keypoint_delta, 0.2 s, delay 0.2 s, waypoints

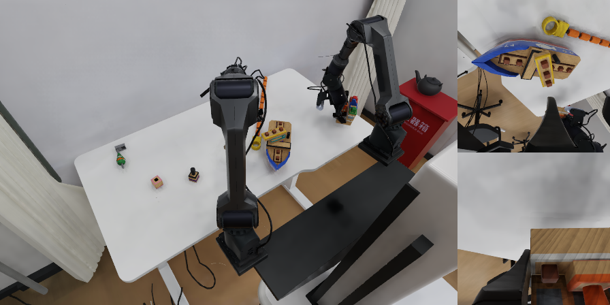R 509 867 959, 49 87 -2, 29 -14 95, 95. L 96 679 753, 38 88 28, -20 -21 96, 52. Camera 932, 0 77 64, 100 0 0

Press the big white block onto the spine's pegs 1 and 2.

R464489510481503532503501428 L493490490499499504494503494
